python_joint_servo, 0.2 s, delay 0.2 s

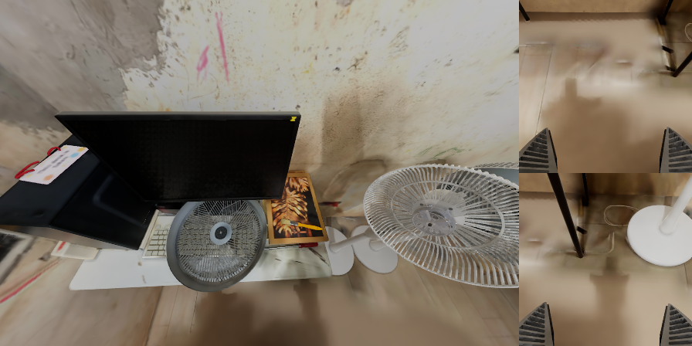R joints -67 -1 0 -101 0 -54 0, 432 -234 -183, 50 0 -87, 0 -100 0, 119. L joints 68 1 0 -103 1 55 -1, 422 238 -181, 49 1 -87, -2 -100 -2, 119. Base. Camera 719 141 665, 58 -6 -81, -6 -100 3
right.servo_j([-1.173, -0.015, 0.003, -1.764, 0.009, -0.942, 0.007])
right.gripper.move(0.119)
left.servo_j([1.194, 0.017, 0.004, -1.794, 0.020, 0.964, -0.016])
left.gripper.move(0.119)
base.move(0.000, 0.000, 0.000)

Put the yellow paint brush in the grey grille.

base.move(0.020, 0.003, 0.002)
